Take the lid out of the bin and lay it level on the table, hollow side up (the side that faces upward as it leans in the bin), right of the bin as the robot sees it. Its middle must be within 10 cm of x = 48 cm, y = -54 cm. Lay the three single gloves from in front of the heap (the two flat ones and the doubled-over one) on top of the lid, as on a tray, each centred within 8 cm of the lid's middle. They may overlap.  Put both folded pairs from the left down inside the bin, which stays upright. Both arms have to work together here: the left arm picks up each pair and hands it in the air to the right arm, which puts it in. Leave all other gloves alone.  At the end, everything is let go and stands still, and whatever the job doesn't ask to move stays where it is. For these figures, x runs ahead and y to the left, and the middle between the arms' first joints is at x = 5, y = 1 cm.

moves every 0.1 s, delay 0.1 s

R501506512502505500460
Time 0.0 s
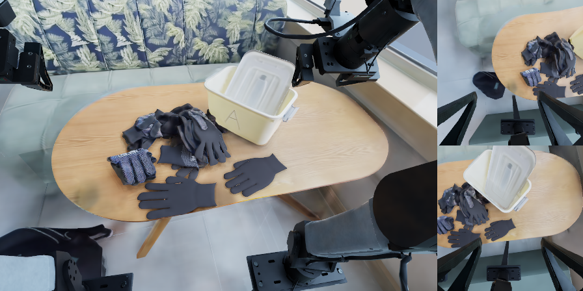C548 R557560351493587549599500514098 L420560330490587548599502516098

R502512525504510499460
R503516533504515500460
R504518534503518500470
R506518534504520500481
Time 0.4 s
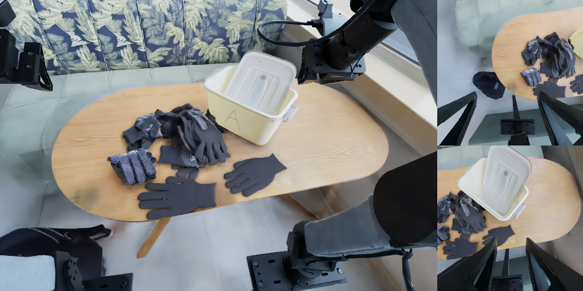C548 R557564360497585553600499507041 L420560330490587548599502516098

R507517533504521500495
R507517533505522500500
R507517534505522500500
R507517534505522499500
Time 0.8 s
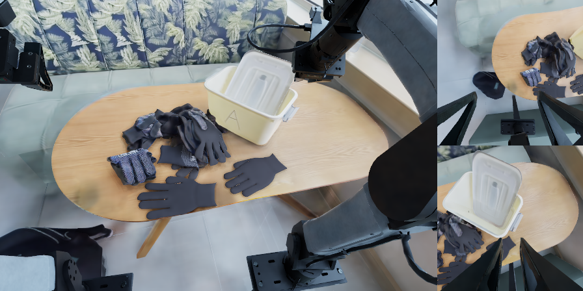C548 R558570372507581557599498490030 L420560330490587548599502516098

R508517534505521499500
R508516534506521499500
R508516533506521499500
R506510521504516500500
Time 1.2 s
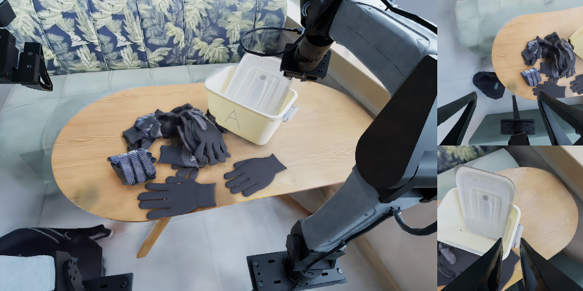C548 R559576384519578559596498472030 L420560330490587548599502516098

R506507520505515500500
R505501523507514499500
R504501525507514499500
R503497519506511500500
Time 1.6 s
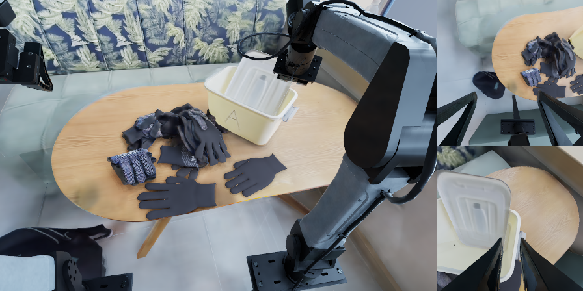C548 R561583390528578557592497460030 L420560330490587548599502516098

R503491517508510500500
R502487518509509500500
R501489518508508500500
R501492517506507500500
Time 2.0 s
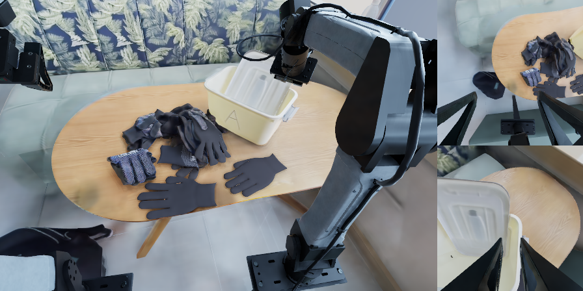C548 R561585394533576556588497453030 L420560330490587548599502516098

R501492515506507499500
R500490515507506499500
R500490515507506500500
R500489515507506500500
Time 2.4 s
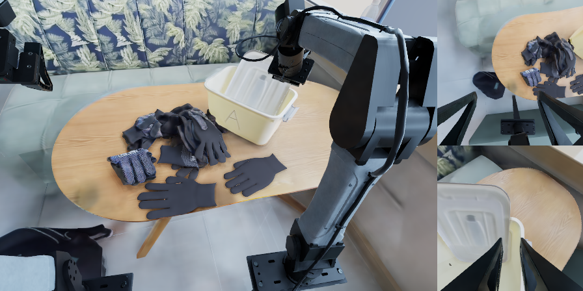C548 R562587397536575555586497449030 L420560330490587548599502516098

R500489512506505500500
R499488510506504500500
R499487508506503500500
R499487508506503500500
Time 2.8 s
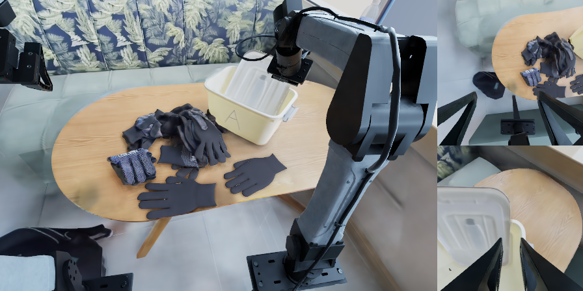C548 R562587398537575555585497447030 L420560330490587548599502516098

R499487508505502500500
R498487508505502500500
R499490506504502500500
R500495503
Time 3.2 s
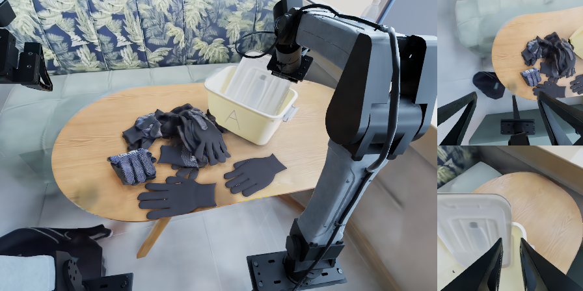C548 R562585400538573557584499446030 L420560330490587548599502516098

R500499502
R500500501
hold
hold
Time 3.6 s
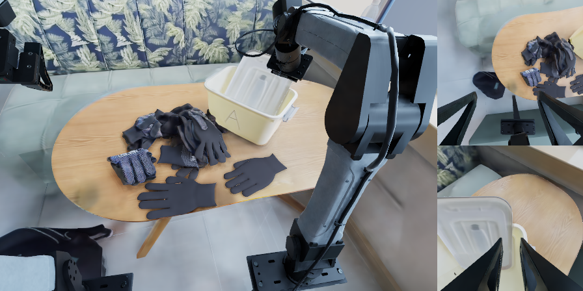C548 R562584400539572557583499444030 L420560330490587548599502516098

hold
R505506507
R510513514501499500500
R510514510
R512519507497498499500
R513520507497498499500
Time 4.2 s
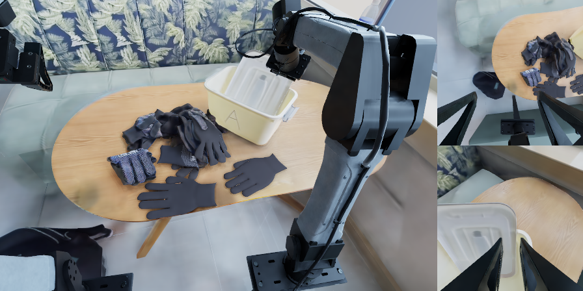C548 R563585405539570560583502444030 L420560330490587548599502516098

R512524507496498499500
R509524502494497500500
R507523500494497500500
R507520501495497501500
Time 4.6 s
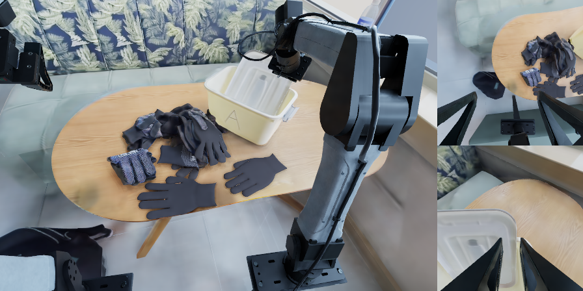C548 R565588408540569561583502444030 L420560330490587548599502516098

R507521501495498501500
R507521500495498501500
R507519501496498500500
R507518501496498500500
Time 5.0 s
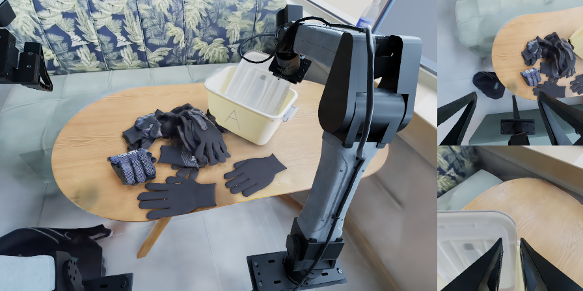C548 R567590410539569561583502444030 L420560330490587548599502516098

R507519500495498500500
R506518498495498501500
R504513497496498501500
R504510496496498501500
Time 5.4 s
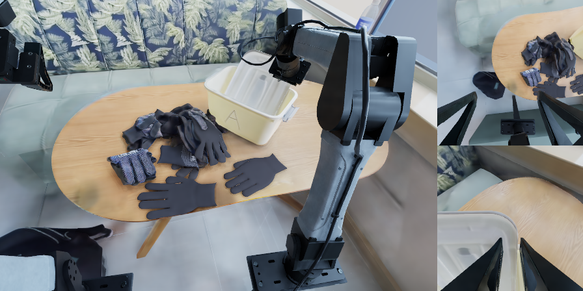C548 R568593411540569560583501444030 L420560330490587548599502516098

R503510496496498501500
R503510496497498501500
R503509496497498500500
R501509496497499500470
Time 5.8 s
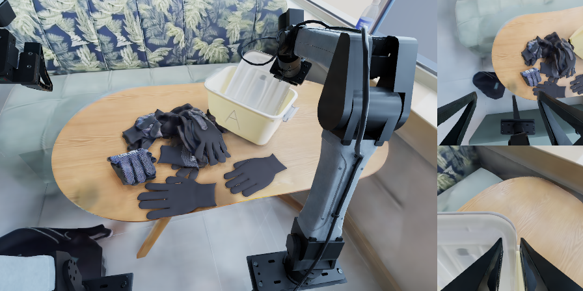C548 R568593411539570560584501445030 L420560330490587548599502516098

R501507497498499500470
R501504497498500500490
R500504498
R500503498
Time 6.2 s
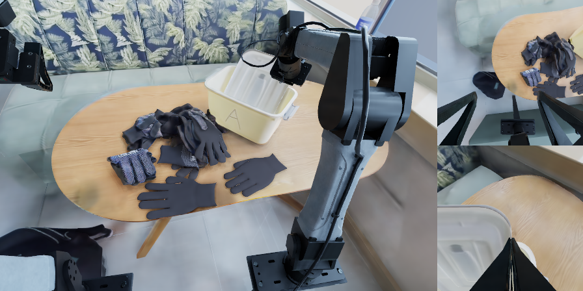C548 R568594411538571560584500446001 L420560330490587548599502516098

R500503498
R500503498
R500503498
R500503498
R500503498
R500502499
R500502499
hold
R503487501
R505473501
R508459503505499502499
R510449508511498503499
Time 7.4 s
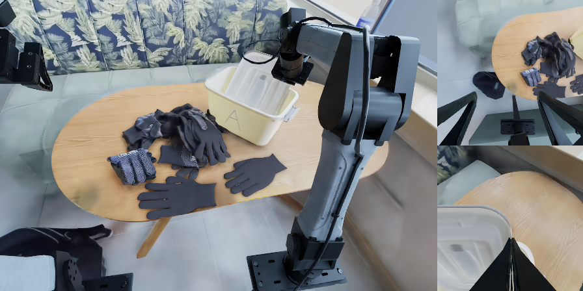C548 R569593409538574555584498445002 L420560330490587548599502516098

R511439508517496506499
R511427506522495508499
R508417503526495509499
R503425502523496506499
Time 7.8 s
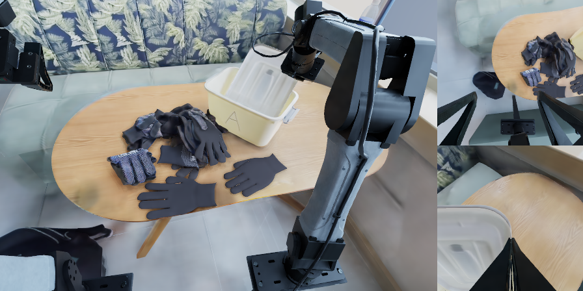C548 R575588409533574559584506446001 L420560330490587548599502516098

R500429500521496506499
R500433498520498508499
R503427496523500509499
R510425490525504512499
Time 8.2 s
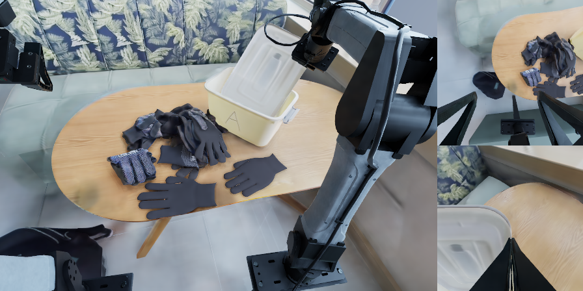C548 R577577408527569567583518448002 L420560330490587548599502516098

R515427485525506513499
R518445482518510517499
R518465482511512519499
R519480484506513521499
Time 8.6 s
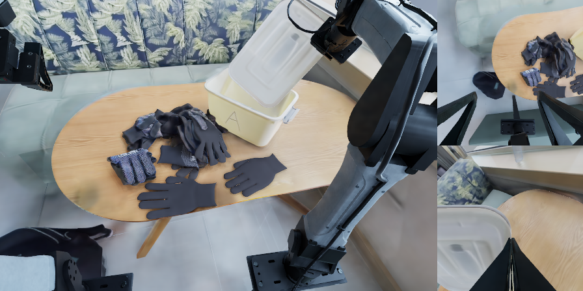C548 R584567403526564572574535443002 L420560330490587548599502516098

R521479487508514521499
R525479489509515520499
R526485489507515521499
R526488489506515521499
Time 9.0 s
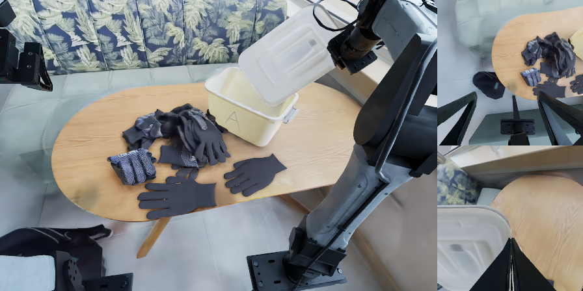C548 R593571395524573564554545429002 L420560330490587548599502516098

R526491491506515520499
R526492492506515520499
R526492492506514519499
R527492493506514519499
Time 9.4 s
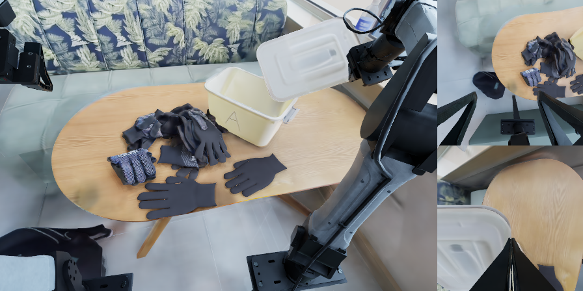C548 R603577387519581555528550418002 L420560330490587548599502516098

R527492493506514519499
R527493494505514518499
R528494495505514518499
R527496496505514517499
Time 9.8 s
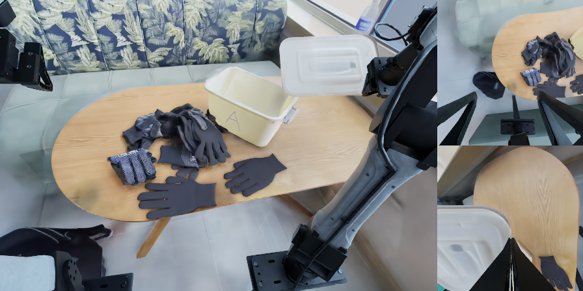C548 R613584380509588547501547412002 L420560330490587548599502516098

R527497496506514517499
R524499496505514517499
R523501497505514517499
R521504498502511512499
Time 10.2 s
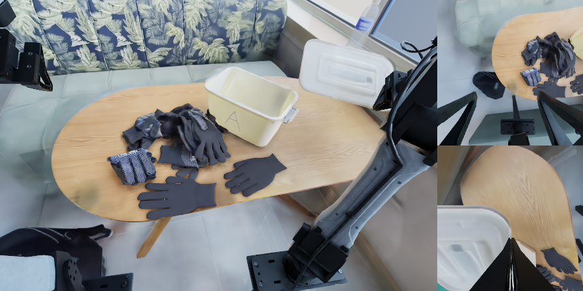C548 R622591373498591541475539412002 L420560330490587548599502516098

R520507498500508508499
R519511498497503501499
R519515497494499496499
R518519496492496493499
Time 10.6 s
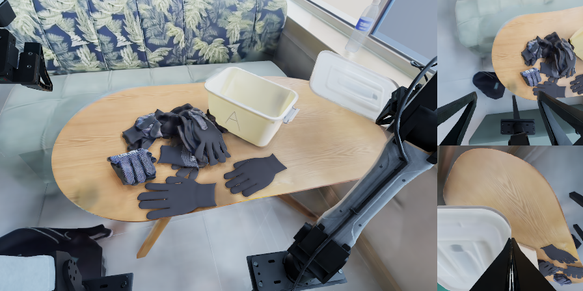C548 R627600369489594533461527412002 L420560330490587548599502516098

R519521495490495490499
R518524494489494490499
R516527493488494490499
R515530492487494490499
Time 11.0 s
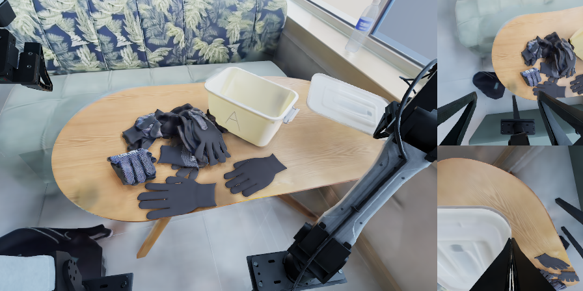C548 R630611365490598519464514408002 L420560330490587548599502516098

R514533492486494491499
R510521497490495492499
R508519501493495492499
R508517504496495492499
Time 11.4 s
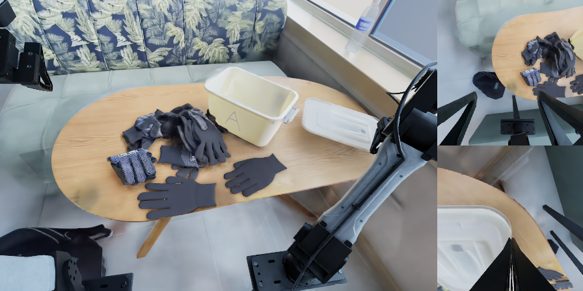C548 R633622360493600504467501406002 L420560330490587548599502516098

R507518504496495494499
R505512504497495495499
R505510506499496495499
R505507508502496495499
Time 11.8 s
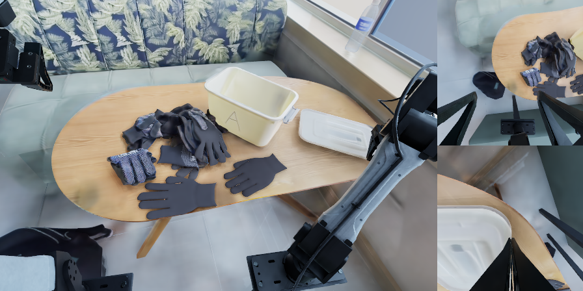C548 R633629359494600497468496405002 L420560330490587548599502516098

R504507509502496496499
R503506508502496496499
R504505509502497496499
R504505509502497496499
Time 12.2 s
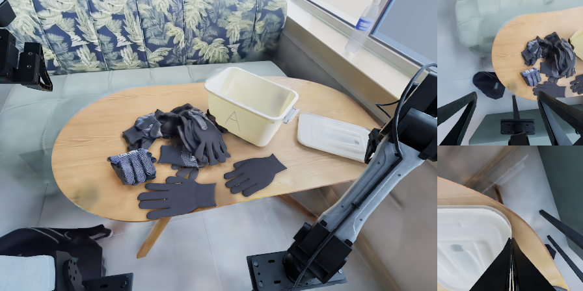C548 R633633359495600497469496405002 L420560330490587548599502516098

R504504509502497496499
R503506508502497497499
R502505507501497497499
R502503506501497497499
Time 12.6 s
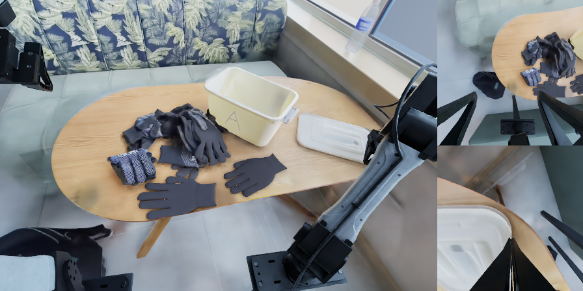C548 R634635360496600499469498405001 L420560330490587548599502516098

R502502506501497497499
R502501506500497497499
R502501506500497497499
R502500506500497497499
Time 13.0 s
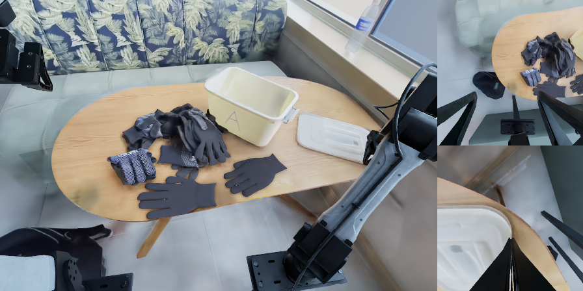C548 R634635360497600499469498405001 L420560330490587548599502516098

R502500505500497497499
R502500504500498498499
R502500502
R503499500
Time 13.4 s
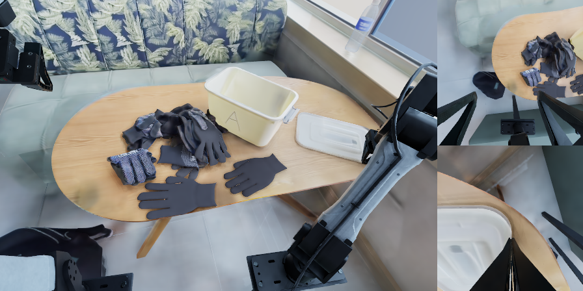C548 R634635361497600499471498404001 L420560330490587548599502516098

R503499500
R503499500
R503499500
R502499500
R502499500
R502499500
R502499500
R502499500
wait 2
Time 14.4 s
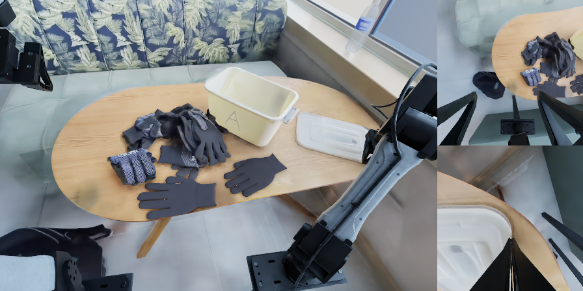C548 R634635361498600499471499404001 L420560330490587548599502516098

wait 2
R500499499500500500521
R500499499500500500521
R499499501501500501514
R497499503
R497499503503501502500
